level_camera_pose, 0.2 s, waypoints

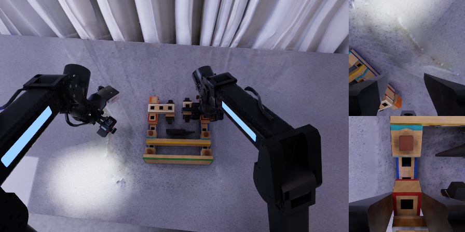R 98 661 301, 0 99 13, -100 0 2, 31. L -238 586 245, 9 99 9, -82 2 58, 57. Camera 709, -2 91 42, 100 2 0
R524665325500599513400500502031 L441646311509599509418502558057

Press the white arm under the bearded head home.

R525665325501599513400501502017 L440646311509599509418502558058
